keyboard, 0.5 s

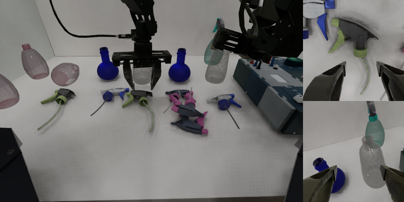R 223 151 470, -1 30 95, 96 25 -7, 68. L -29 242 385, -1 100 -1, 99 1 12, 46. Camera 310, -1 60 80, 100 1 0

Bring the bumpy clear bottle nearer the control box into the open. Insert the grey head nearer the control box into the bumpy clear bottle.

R> d6 f9 w10 i5 e2 l8 L> a1 f1
